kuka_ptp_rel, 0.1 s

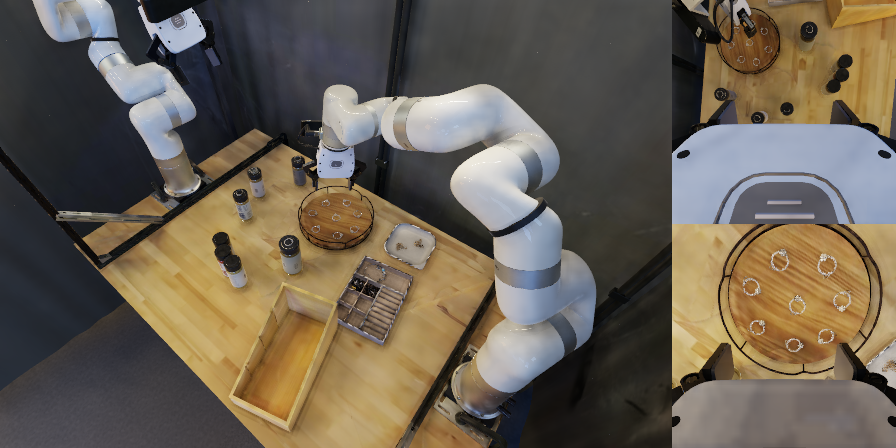R joints 157 -27 -176 88 0 58 27, 189 30 169, -5 6 -100, 69 -72 -8, 89. L joints -8 -56 5 56 9 85 -4, 39 278 488, 6 -41 -91, -100 -7 -3, 89. Camera -386 -436 895, 50 40 -77, 62 -79 0

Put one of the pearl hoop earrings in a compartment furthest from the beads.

R: PTP_REL {A1 0.86, A2 -1.74, A3 -1.07, A4 0.66, A5 -0.89, A6 -0.29, A7 1.34}
